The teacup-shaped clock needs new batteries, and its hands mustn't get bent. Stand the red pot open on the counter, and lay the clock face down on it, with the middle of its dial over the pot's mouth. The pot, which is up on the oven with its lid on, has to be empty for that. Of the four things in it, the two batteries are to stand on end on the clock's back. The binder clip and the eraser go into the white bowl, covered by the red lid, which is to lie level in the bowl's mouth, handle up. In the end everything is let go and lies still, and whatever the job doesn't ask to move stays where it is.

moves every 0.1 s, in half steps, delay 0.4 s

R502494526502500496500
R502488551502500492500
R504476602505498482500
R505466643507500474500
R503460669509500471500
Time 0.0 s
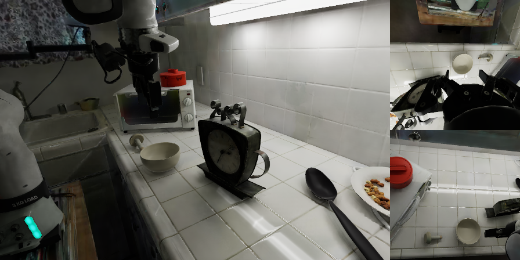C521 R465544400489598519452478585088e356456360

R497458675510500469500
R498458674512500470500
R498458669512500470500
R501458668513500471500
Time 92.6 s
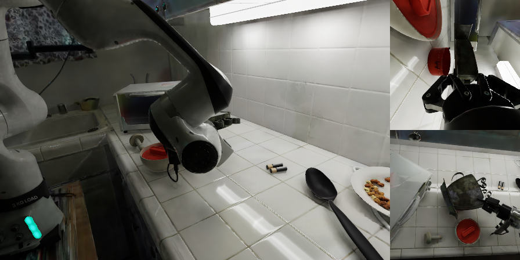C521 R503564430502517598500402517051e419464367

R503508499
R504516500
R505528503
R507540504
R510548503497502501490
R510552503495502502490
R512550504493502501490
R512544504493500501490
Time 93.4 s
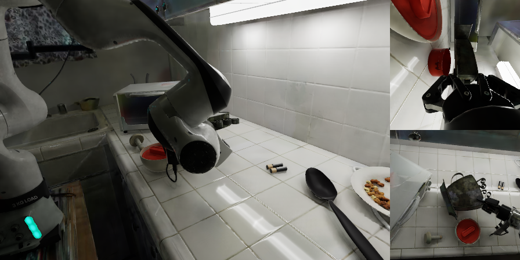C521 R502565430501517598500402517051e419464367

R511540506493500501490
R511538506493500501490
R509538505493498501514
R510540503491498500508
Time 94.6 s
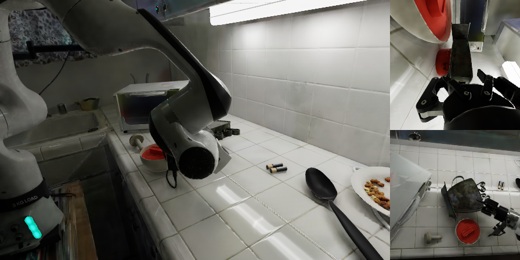C521 R502571430502521598501402521088e421466367

R506540501493498501500
R506528501
R505516498
R504508497
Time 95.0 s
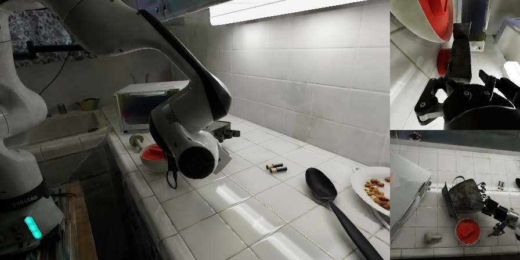C521 R502574430503523597501403523088e422466367

R500502496
R497500496
R496498498
R496498498
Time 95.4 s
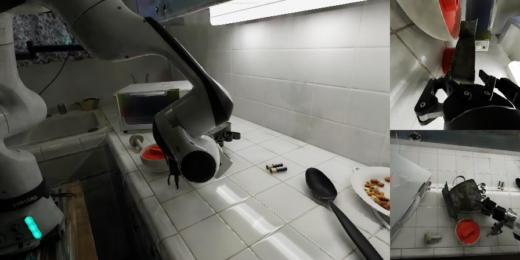C521 R503577430503524597501403524088e424468367

R497498501
hold
hold
hold
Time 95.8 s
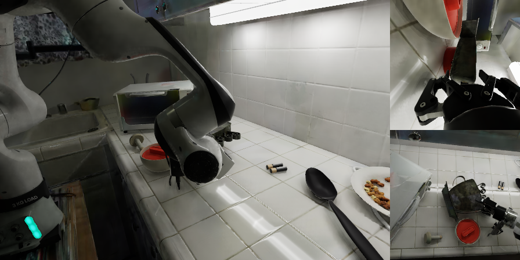C521 R504578430502525597501403525088e425468367

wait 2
R497496485
R497496471
R497494442
R498490419
R496484405
R496482398
R497454412487500495500
R499430429468500488500
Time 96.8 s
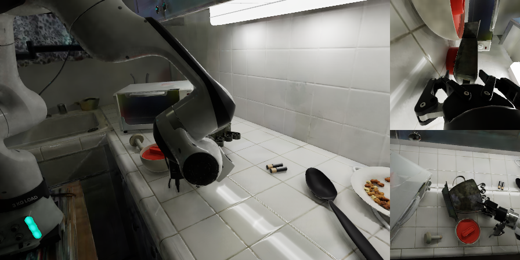C521 R503579424502527596501404527088e424468365

R521422452447502481500
R541426465429504476500
R568458475421504474467
R584488479419504473467
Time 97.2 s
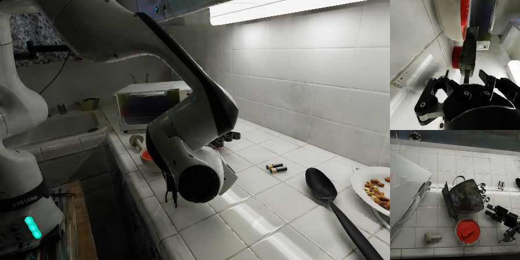C521 R504577409503532595498405532088e420466364

R599516480419506473470
R612530478421506474480
R621536481424506473490
R629536483424504473500
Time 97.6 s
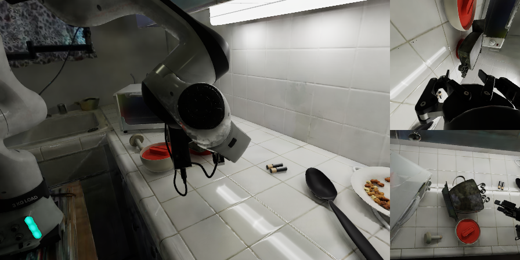C521 R514569403511564576487425565075e411459371

R634542487426504474500
R635548488428504473500
R619564493447504481500
R600580495463504485500
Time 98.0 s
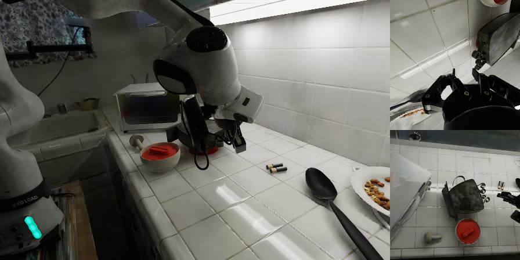C521 R530572399524587542480462590055e411459377

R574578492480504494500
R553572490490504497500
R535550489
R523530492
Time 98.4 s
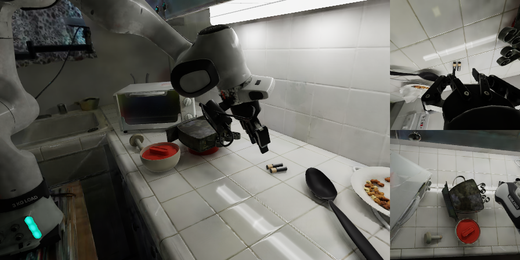C521 R546577399535593512478496597055e420464381

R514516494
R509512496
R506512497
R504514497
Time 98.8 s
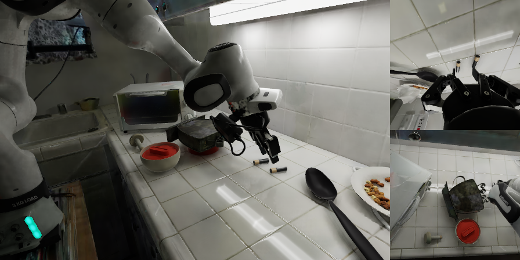C521 R552585398537593508479500598055e427469383

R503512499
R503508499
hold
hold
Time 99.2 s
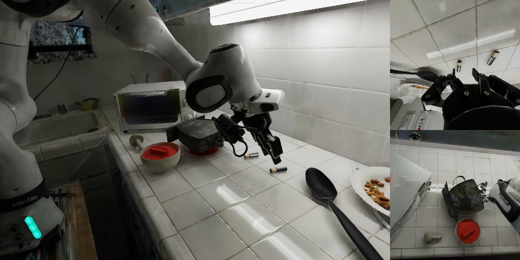C521 R553585398537592508479500598055e428470384

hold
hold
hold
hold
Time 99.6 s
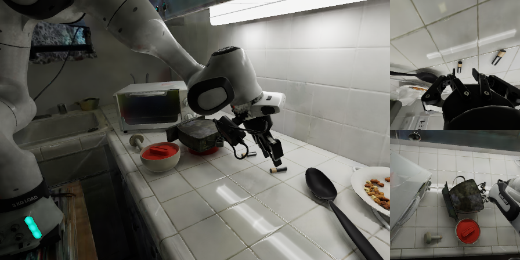C521 R553587398537593508479500598055e429471384

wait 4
R494496511497500510482
R493494521496502520482
R490492544493504539484
R492486562491504552495
R490486574490506556500
R492490579489506555500
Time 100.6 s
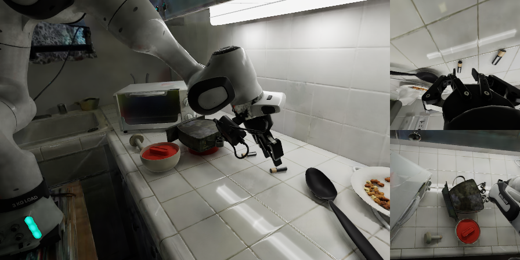C521 R553587399534594507480500598042e429471385

R485496583490506549500
R479502586491504543500
R478514575494504533500
R480524562495502527500
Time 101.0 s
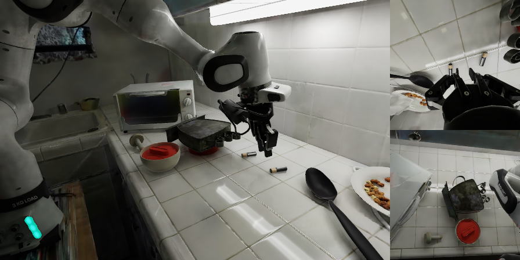C521 R548583409509600502482499598036e431474389

R486532538497502519500
R494536520498500512500
R498526508501500507500
R498516504
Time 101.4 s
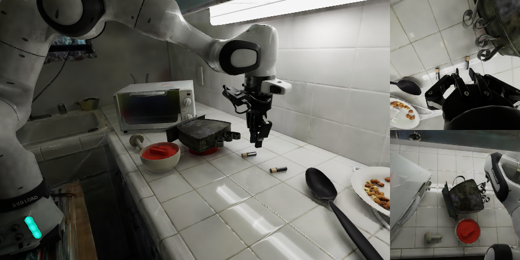C521 R544583420491600498484501599036e436480394

R498504504
hold
hold
hold
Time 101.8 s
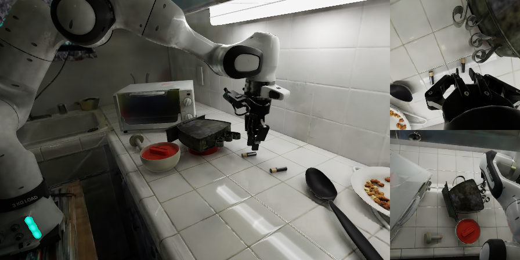C521 R543588422488599497484501599036e439484396

hold
R498502504
R499504502
R500502504
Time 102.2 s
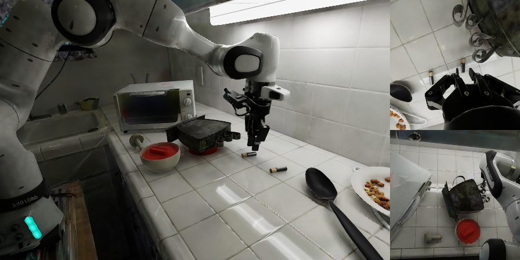C521 R543587422487599497484501599036e439484396

R500502504
R499500506
R499500506
R497498505
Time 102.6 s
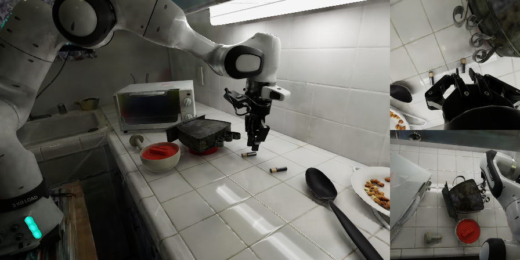C521 R543588422486599496485501599036e439485396

hold
hold
hold
hold
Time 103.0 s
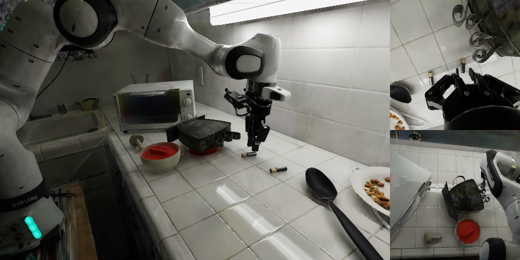C521 R543588423486599497485501599036e440485396

R498510499
R496522498
R496532498
R496540500
R496536498
R500528500
R503518499
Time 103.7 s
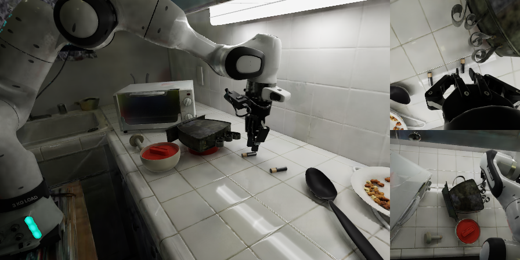C521 R543589423485599498485500599036e440486396

R504512500
R504508500
R504508500
R504510500501500494464
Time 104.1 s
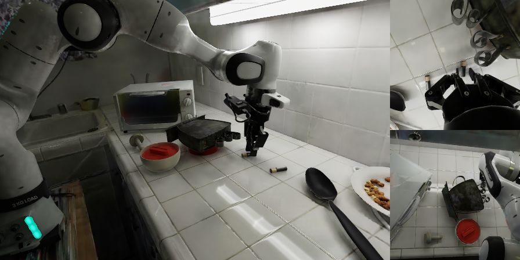C521 R542593423484599497485500599036e441487396

R504510500501500494464
R500508500500500496466
R498504499501500498477
R496500500500500500486
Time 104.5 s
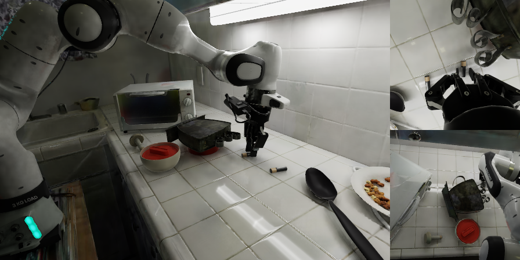C521 R542593423484599497485500599034e441487396

R496500500500500500487
R496500500500500500487
R496500500
R496500500
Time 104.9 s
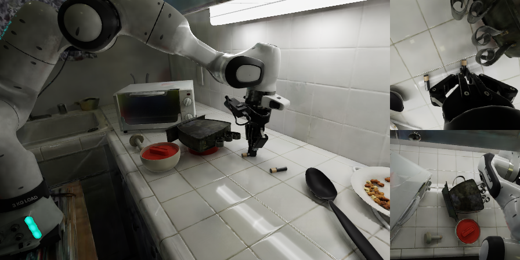C521 R543594423486599498485500599014e441487396

R496500500
R496500498
hold
hold
hold
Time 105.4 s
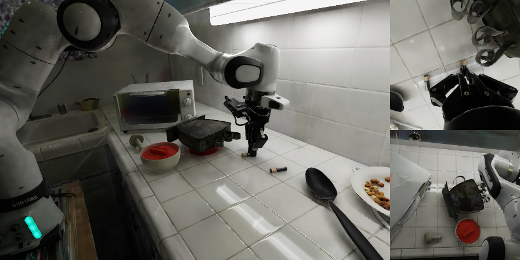C521 R543594423486599498485500599013e441486396

R500488500
R503474499
R511456492
R520440484
R539442457
R558452434499498502490
R572468416
R580482409498496504490
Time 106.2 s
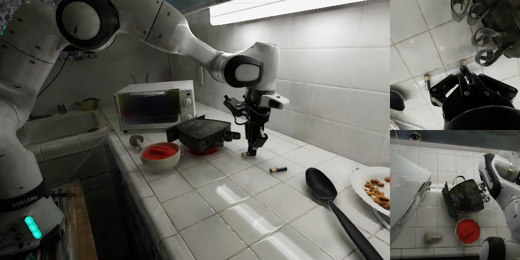C521 R543592423487599498485500599013e441486396

R571506431
R559526457
R542538481
R529542497
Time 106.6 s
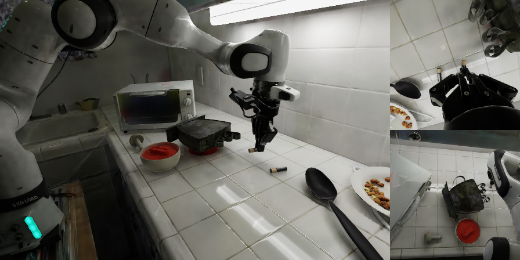C521 R549585412487599498484500599013e442488393

R522534501
R520526501
R522514501
R522508501
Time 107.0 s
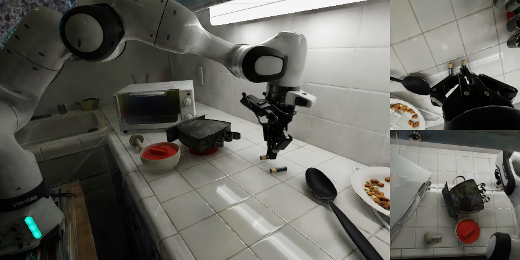C521 R554590406486599498483500598013e446493391

R524502502
R524500502
R524498502
R522500501
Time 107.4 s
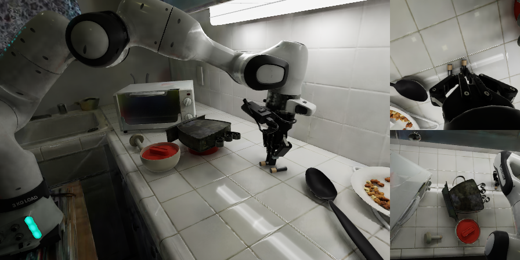C521 R554594406484599498483499598013e448496391

R522500501499500497514
R521500500499500497514
R516500500499500497514
R513498498498500499506
R508496498
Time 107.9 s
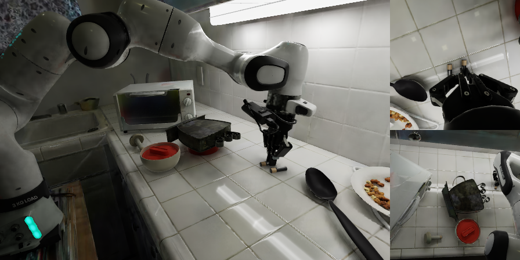C521 R554594406485599498483499598013e448497391

R503496499
hold
hold
R498496499
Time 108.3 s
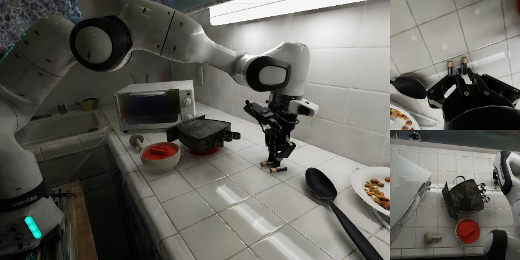C521 R557594406486599498483500598027e449498391

R498496499
R498496499
R498496499
hold
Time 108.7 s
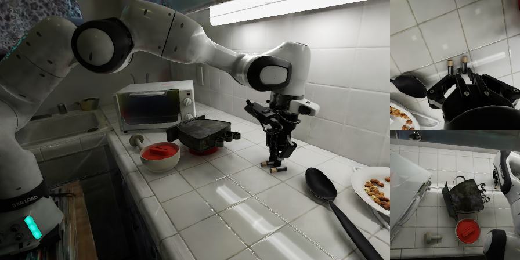C521 R557594406486599497482500598027e449499392

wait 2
R499496502501500498473
R500496500501500498473
R499496502501500498476
R498498499500500500486
R500496500500500500487
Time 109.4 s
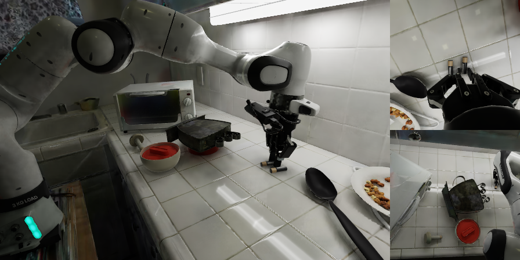C521 R557594406485599497483500598024e449499392

R503496499500500500487
R509496500
R513496500
R514500499
R514504499
R513510498
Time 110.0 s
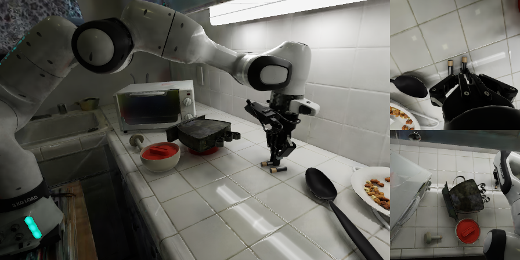C521 R557594406486599497483500598014e449500392

R510510498
R507510499
R505508498
R505508498
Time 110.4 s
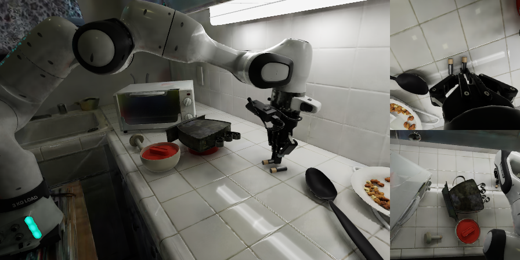C521 R558593406486599497482500598014e449500392

R505506498
R504506497
R503502499
hold
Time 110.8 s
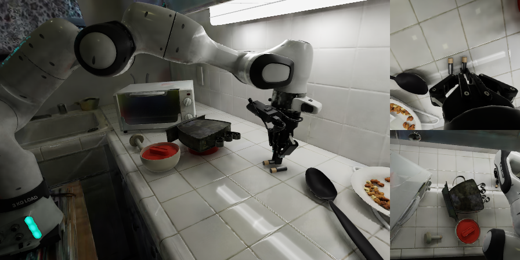C521 R559593406486599497482501598014e450502392

hold
hold
hold
hold
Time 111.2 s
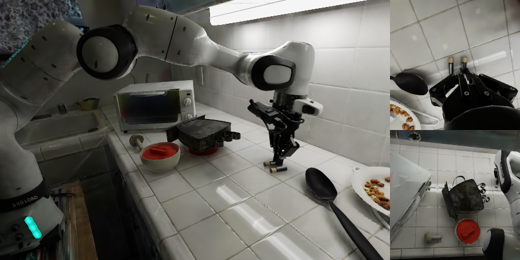C521 R559594406486599497483500598014e451503392

hold
R497500501500500500514
R497500501500500500514
R497500501500500500514
R497500501500500500506
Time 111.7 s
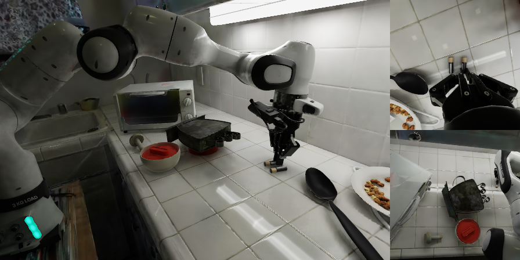C521 R559594406486599497483500598014e451503392

R497490501
R497480501
R497458501
R497438501
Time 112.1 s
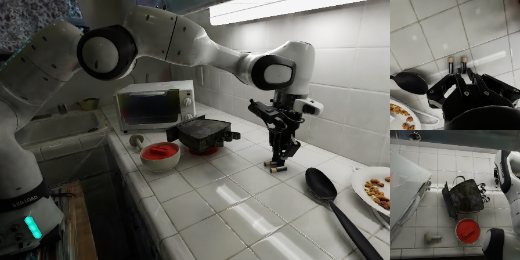C521 R559594406486599497483500598028e451503392

R489436494503500486510
R480442487506500472510
R467460480508500459523
R452474479506500463515
R426482472506500458513
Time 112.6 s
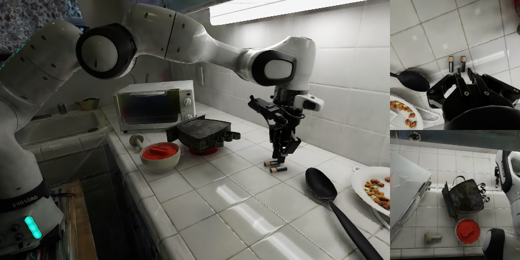C521 R560589406487599497483500598030e449499391

R410494470509500453518
R406494468510498444514
R406512472508498455519
R409530474506500467512
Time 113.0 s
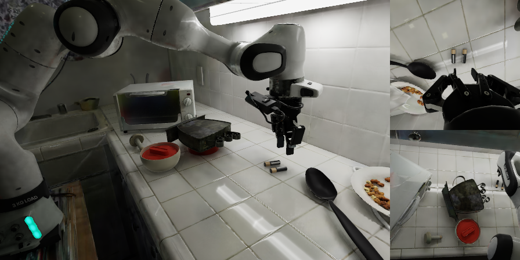C521 R563583404507600501483500599053e441486389

R434532483504500480500
R463522494502498488500
R479506500502498492500
R488494505501498494500
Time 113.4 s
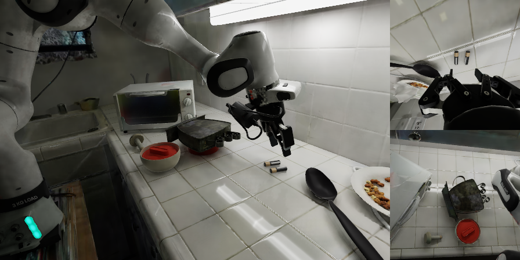C521 R557584401531595505483500599073e431474387

R491490504501498494500
R491488504501498494500
R490490506501498494500
R490490506
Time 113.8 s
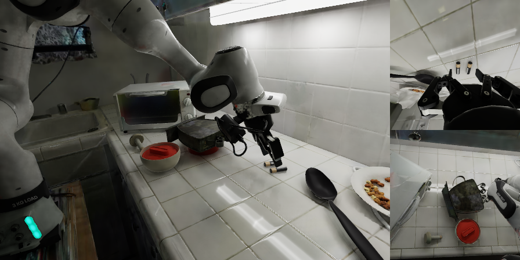C521 R553588399534594506483500599072e429472387

R488492505
R490492502
R494494499
R498496499
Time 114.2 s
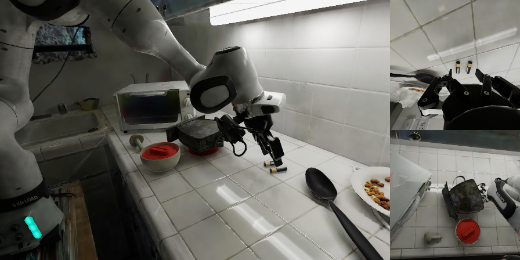C521 R554587400536593506483500599072e429471387

hold
hold
R504504502
R504504500
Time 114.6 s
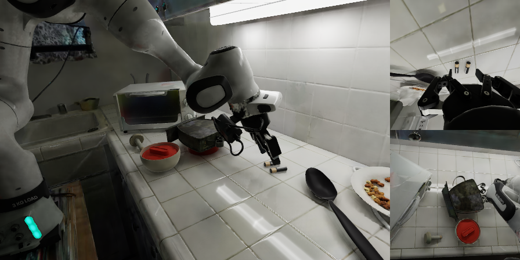C521 R552586400537593506482500598072e428470386

R503504499
R503504499
R503504499
R503504499
R504504500
R508514502
R512526502
R519536503500502500500
R525542504
R525534504
R527524505
R525514504
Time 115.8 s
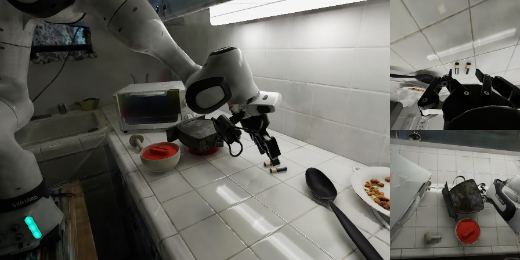C521 R552588400536593506483500598072e428471386

R522504505
R520500504
R518500505
R516500504500502500462
